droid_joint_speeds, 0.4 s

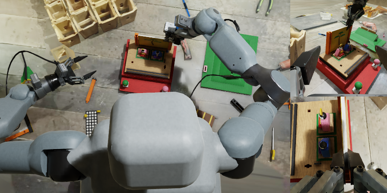R joints -24 55 -26 74 5 -27 -56, 503 -88 188, 9 49 -87, 98 -18 0, 6. L joints 60 -20 22 -81 -66 -36 48, 370 233 295, 46 -87 -17, -86 -49 16, 79. Camera 13 18 1544, 17 -1 -99, -3 -100 0

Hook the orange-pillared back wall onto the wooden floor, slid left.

[0.00, 0.02, -0.01, -0.02, -0.01, 0.00, 0.01, 1.00, 0.00, 0.00, 0.00, 0.00, 0.00, 0.00, 0.00, 0.21]
